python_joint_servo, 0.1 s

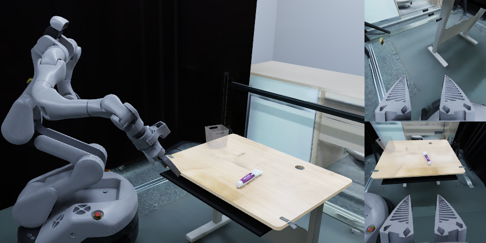R joints -56 -71 16 -80 22 -39 65, 514 -544 179, 50 30 -81, 51 -86 0, 83. L joints 66 -1 0 -102 1 55 -1, 445 224 -146, 52 -1 -86, 0 -100 1, 119. Base. Camera 432 -1904 883, 9 94 -34, 100 -9 0
right.servo_j([-0.981, -1.238, 0.287, -1.398, 0.381, -0.678, 1.140])
right.gripper.move(0.083)
left.servo_j([1.161, -0.018, -0.007, -1.784, 0.012, 0.952, -0.013])
left.gripper.move(0.119)
base.move(0.000, 0.000, 0.000)

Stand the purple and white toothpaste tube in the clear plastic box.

base.move(0.008, -0.006, 0.018)
